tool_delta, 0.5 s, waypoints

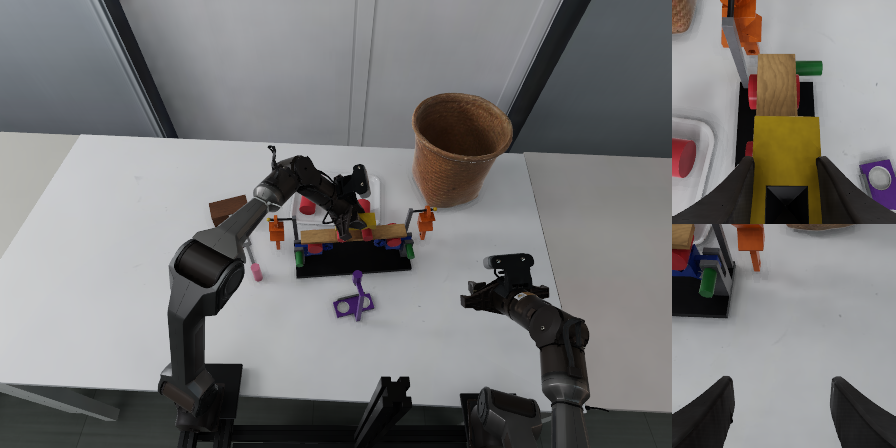R 322 738 349, -9 74 66, 99 0 13, 57. L 69 751 520, 63 77 4, 7 0 -100, 36. Camera 937, 1 83 56, 100 -2 0

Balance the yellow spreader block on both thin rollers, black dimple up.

R500500500500500500500 L494495508502500498464
